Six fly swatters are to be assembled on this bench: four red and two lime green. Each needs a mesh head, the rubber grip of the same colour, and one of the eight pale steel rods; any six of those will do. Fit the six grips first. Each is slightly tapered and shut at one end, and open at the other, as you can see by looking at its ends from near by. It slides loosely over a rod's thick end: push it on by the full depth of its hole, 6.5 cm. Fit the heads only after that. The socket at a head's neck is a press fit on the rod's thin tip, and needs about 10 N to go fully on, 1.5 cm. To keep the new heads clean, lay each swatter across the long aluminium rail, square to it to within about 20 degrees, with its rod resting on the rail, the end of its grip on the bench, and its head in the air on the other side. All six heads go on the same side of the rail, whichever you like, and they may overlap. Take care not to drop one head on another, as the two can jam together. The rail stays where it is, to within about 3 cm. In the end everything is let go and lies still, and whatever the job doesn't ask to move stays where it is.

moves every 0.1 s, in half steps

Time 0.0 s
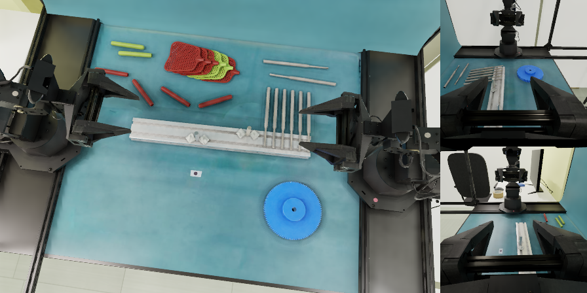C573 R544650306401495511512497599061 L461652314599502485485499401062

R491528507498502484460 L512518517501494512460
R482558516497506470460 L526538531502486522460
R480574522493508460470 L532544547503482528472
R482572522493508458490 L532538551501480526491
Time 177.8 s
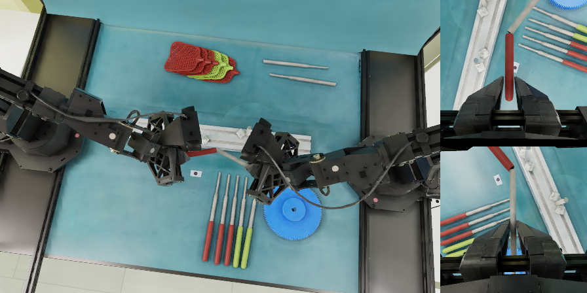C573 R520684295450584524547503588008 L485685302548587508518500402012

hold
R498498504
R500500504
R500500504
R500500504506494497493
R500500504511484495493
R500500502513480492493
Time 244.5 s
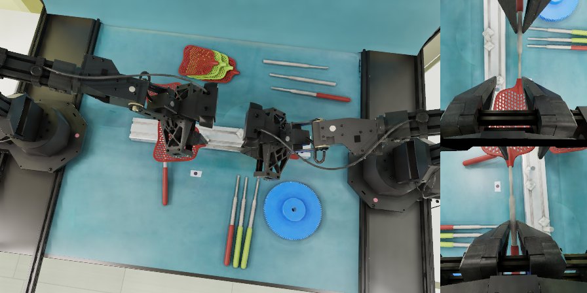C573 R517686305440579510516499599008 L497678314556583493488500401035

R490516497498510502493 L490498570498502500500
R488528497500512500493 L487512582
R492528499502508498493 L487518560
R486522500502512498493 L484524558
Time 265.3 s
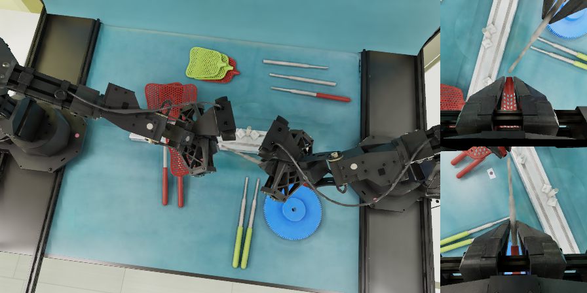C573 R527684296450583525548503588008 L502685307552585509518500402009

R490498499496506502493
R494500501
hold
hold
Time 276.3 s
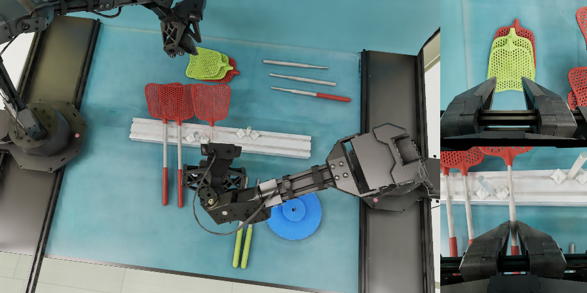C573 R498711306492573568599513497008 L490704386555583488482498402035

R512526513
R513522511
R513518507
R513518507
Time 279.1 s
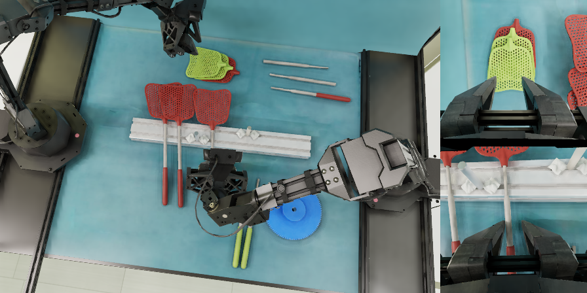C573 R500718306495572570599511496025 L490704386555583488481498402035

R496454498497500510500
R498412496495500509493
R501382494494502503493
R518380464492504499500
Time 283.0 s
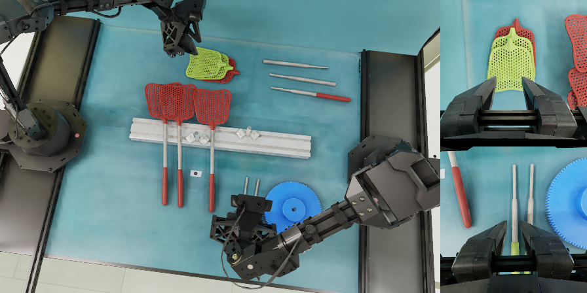C573 R518716271506584554599502485019 L490704386555583488482498402032

R500508498 L540516493501498492485
R500510498502502498500 L555518490501498490491
R500512498502504498500 L564518483501500490500
R498510496 L564516483501500488500
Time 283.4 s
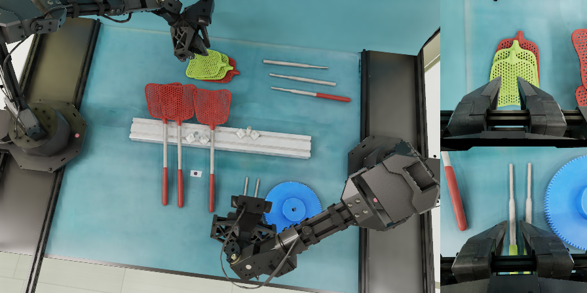C573 R519719272509583555599501484019 L498708386559580489484499401020

R493508495500500500500 L564516483501500488500
R493510495500500498500 L559518485501498488500
R491508495 L553520486501500490500
R493502495 L537512488501500492500
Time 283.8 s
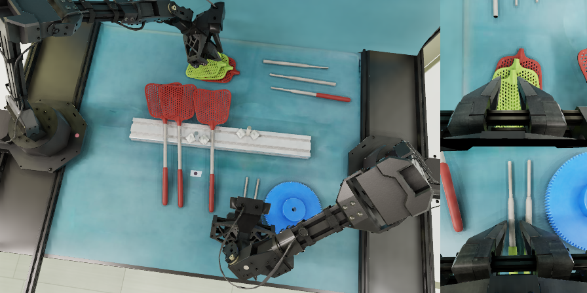C573 R519721272510582556599499483019 L506712384564576490484500401020

R494502497 L523516491
R491504495500500500500 L515520494
R491506495 L513520492498500498500
R491500495 L509516491
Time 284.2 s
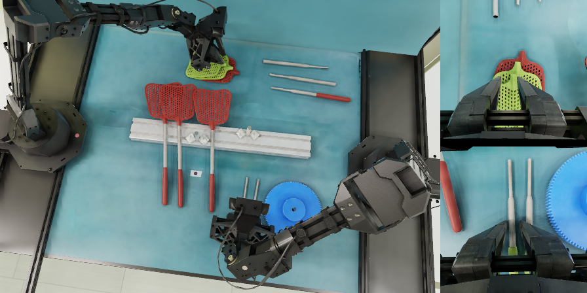C573 R519722272511582556599498483019 L508716384565576490485500401020

R494500497 L507514491498502500500
R494500497 L507512491
R494500497 L507510491498502502500
R494498497 L505510491
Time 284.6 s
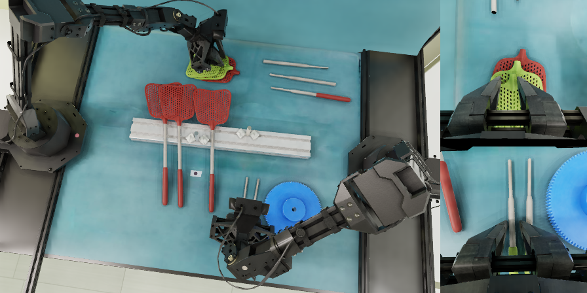C573 R519722272511582556598498483019 L508719384564576490485499401020

R494498497 L505510491
R494500497 L505504491
R496498496 L507500491
L505500491
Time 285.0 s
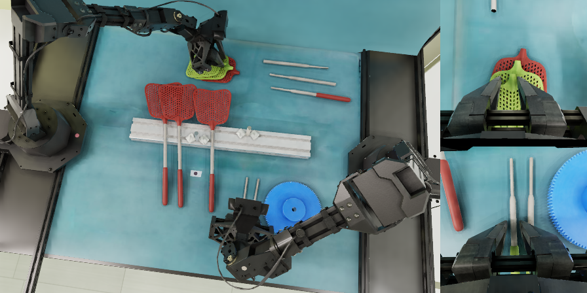C573 R518723271510582556599499483019 L508720384564576489486498401020

L503500492
L503500492
L503500492
L503500492
L502498496
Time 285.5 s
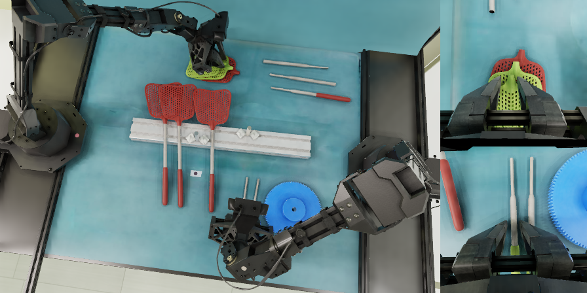C573 R518723271510582556599499483019 L509720384564576489485498401020

hold
hold
hold
R500500500500500500482 L500500500500500502480
R500500500500500500482 L500500500500500502480
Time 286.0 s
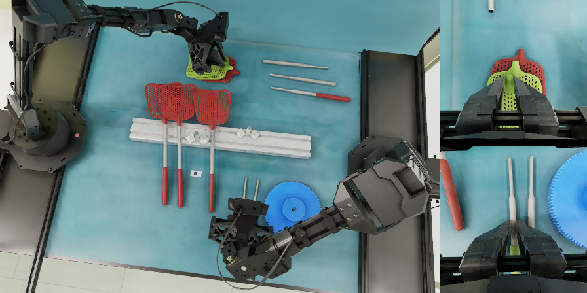C573 R518723271510582556599499483008 L508720383563577489485499401009

R500500500500500500493 L502498500500500500492
R500500500500500500493 L502498498500500500492
R500500500500500500493 L502498498500500500492
R497458488500496500493 L502456498
R495416474500494500493 L502416500
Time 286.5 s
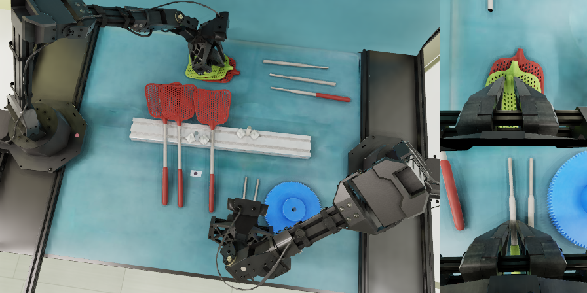C573 R518720271511582556599498483008 L508718383562577488485497401009

R495402470500478500493 L503380490502496500492
R494404468498462502493 L502366484504492500492
R497416476498454504493 L497384454506492501492
R500420486500454504493 L494402428506492501492
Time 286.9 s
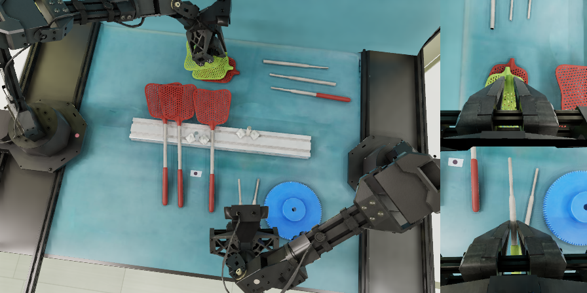C573 R517706266500582557600497504008 L508699378561579492491496400009

R508430499500458504493 L490436415506492501492
R513440509500462502493 L486462415504494502492
R516450514500466502493 L486480427504494502492
R518458520500468502493 L484484429504492504492
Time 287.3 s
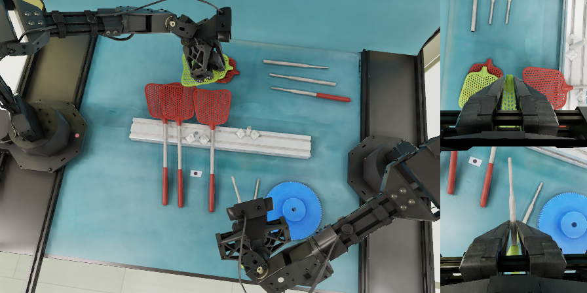C573 R518697268487583555596498526008 L507693363560580495496497400009

R523464526502466502493 L484484427504490504492
R523468528500468504493 L486484427504494502492
R524474530500466504493 L488486429504494502492
R524480535500466502493 L486488427504494502492
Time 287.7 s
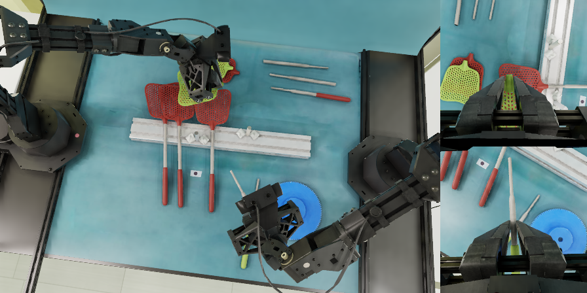C573 R522692272476583551589498545008 L505691349558582499502497400009

R524484535502468502493 L486488429504494502492
R525486539502468502493 L486488429504494502492
R525488543502468500493 L486488429504494504492
R523488542500470500493 L486488431504496504492
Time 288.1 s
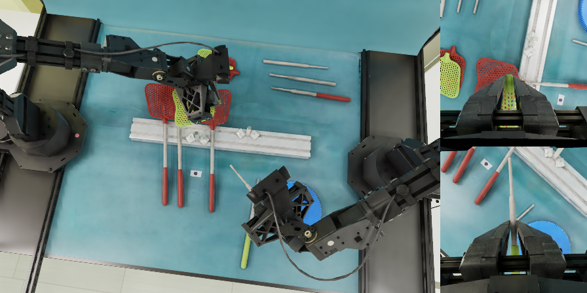C573 R526689278466583545578498562008 L503689336556583502508497400009

R525490539500470502493 L486490429504496504492
R525492539502468502493 L486490429504494504492
R524492537502468500493 L488490431504496502492
R523494540502468500493 L488488429504496502492
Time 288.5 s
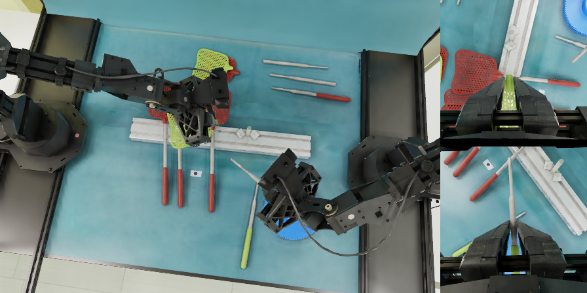C573 R530686284458582538565498576008 L500688322553584505512498401009

R522496538500470500493 L490486433504494502492
R522498536500474500493 L495484438504496502492
R517502524500482500493 L501482456
R513502523500484500493 L517486472504498500492
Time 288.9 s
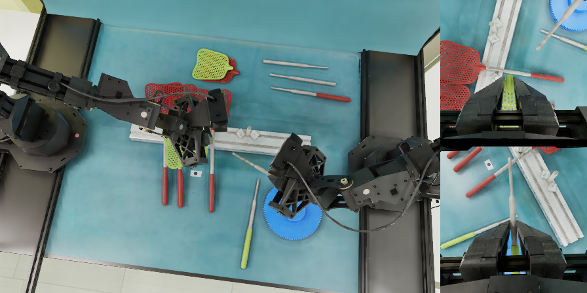C573 R533684290452582531553499585008 L499686312551585507515499401009

R509502523500484498493 L526490481
R507504527500486498493 L530496484502496500492
R507506523500490498493 L526498485
R506506517500490498493 L523500487
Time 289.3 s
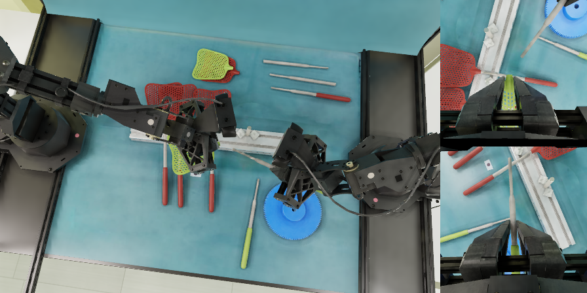C573 R534683294450582527546499589008 L502685308551586508517499402009

R506508513500492498493 L519500490
R506508513500492498493 L519498492502498500492
R503508508 L515500494
R502508504 L512500499
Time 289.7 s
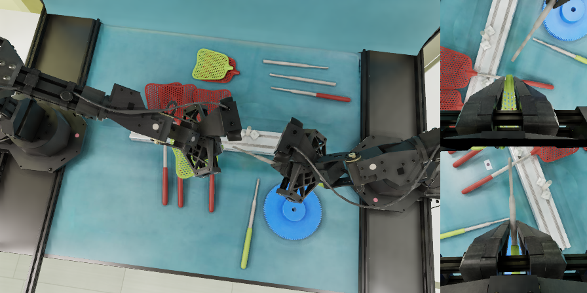C573 R534683296449583525543499590008 L504684307550586509518499402009

R500510500 L510500501
R500510498 L510500503
R498510498 L510502503
R498510500 L510502503
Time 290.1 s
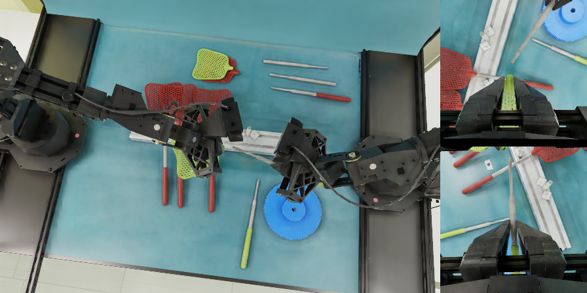C573 R534683296449582525543499590008 L505684306550586509519499402009

R498510500 L508500503
R498510500 L508500503
R498510498 L510502503
R496508498 L510500503
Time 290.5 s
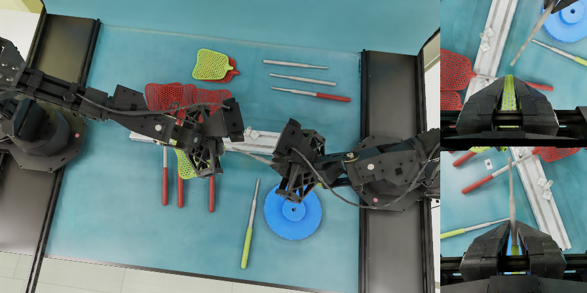C573 R534684296450583525542499591008 L505685306551586509518500402009

R496504498 L508500503
R496502498 L508498503
R496500498 L508500503
R496498498 L506500503
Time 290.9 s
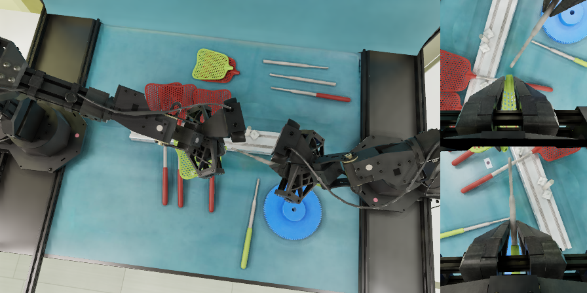C573 R534684296450583525542498591008 L506684306551586509519499402009

R496498498 L504500504
R496498498 L504502504
R496496498 L504502504
R498498500 L504500504
R498498500
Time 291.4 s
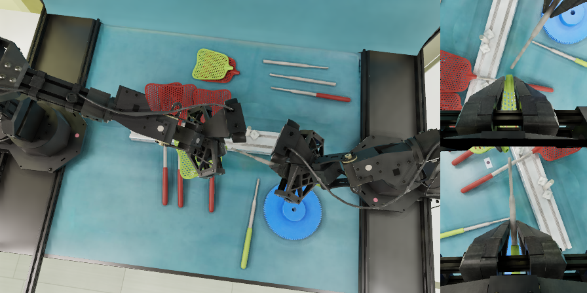C573 R534684296450583525542498591008 L506685306551586510518500402009

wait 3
R492494497494508505493
R487492493491516505493
R487494495493512505493
R492496497496506502493
